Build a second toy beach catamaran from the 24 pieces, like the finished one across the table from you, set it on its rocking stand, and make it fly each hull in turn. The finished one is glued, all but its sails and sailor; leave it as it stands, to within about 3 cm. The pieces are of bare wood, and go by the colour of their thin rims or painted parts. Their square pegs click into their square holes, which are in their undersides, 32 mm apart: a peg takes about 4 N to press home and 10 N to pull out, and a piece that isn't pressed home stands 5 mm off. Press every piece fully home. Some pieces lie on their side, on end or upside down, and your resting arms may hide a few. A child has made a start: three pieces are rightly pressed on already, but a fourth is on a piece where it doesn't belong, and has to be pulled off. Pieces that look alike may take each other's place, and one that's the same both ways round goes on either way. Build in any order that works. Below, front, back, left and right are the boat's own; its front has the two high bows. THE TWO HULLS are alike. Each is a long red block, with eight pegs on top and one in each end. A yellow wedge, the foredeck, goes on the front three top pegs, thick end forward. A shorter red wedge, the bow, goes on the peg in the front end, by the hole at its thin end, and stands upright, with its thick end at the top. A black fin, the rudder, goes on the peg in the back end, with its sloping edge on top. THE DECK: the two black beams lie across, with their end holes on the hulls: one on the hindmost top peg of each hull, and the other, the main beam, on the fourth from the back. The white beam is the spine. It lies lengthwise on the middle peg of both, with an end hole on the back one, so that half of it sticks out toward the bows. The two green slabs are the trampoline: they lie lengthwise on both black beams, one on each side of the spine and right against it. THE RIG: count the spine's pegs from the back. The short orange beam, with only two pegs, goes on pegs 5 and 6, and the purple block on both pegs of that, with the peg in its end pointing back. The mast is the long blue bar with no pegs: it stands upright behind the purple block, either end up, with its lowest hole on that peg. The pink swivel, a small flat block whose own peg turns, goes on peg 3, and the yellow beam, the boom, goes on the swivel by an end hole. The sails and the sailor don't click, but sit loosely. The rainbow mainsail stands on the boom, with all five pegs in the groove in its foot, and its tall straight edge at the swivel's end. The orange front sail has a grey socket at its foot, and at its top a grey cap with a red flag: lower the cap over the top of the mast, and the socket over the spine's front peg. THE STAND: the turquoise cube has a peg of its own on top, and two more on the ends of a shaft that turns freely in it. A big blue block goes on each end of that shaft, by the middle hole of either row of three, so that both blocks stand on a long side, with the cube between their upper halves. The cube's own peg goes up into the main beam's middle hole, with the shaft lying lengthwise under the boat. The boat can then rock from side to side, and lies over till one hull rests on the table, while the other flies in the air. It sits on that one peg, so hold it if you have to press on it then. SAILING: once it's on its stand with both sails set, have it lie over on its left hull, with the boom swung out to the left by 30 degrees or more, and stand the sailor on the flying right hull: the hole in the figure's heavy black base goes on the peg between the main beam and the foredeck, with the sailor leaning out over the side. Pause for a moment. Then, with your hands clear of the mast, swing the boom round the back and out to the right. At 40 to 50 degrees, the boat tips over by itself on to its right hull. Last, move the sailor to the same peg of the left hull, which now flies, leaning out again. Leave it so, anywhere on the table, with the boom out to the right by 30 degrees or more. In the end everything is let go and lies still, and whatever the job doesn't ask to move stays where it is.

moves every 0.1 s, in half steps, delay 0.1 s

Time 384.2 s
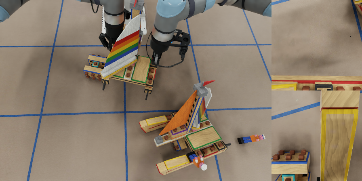C566 R476671375496598482598500478032 L522661358500600500478500402014

R341496522500498500490 L341496526
R339498522 L339500526500498498490
R337500522 L339500526
R339500522 L339502526
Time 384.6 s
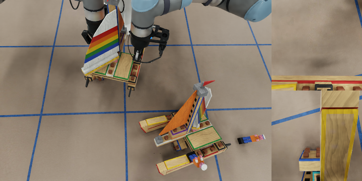C566 R457671378496598482598500479032 L503661361500600500478500402013

R351512521 L353514525
R365524519 L365526523
R397550513 L397552519
R425572510 L425574514
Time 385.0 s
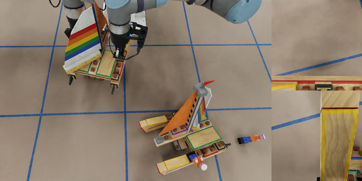C566 R440672380497598482598500480032 L486663364500600500479500402013

R454582506 L453584510
R474586503 L474586507
R486572501 L486574505
R494558500 L492560504
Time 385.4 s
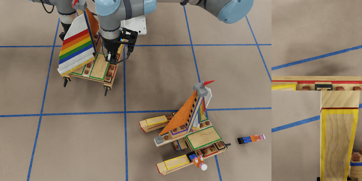C566 R434683381497598482598500480032 L480673364500600500479500402013

R498540500 L496540504
R498526500 L498526504
R500514500 L500516504
R500508500 L500510504
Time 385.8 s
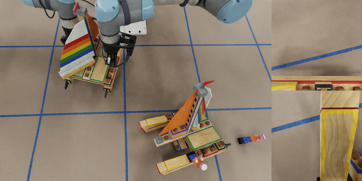C566 R434686381497598482598500480032 L480676364500600500479500402013

R500506500 L500506504
L500504504
L500504502
hold
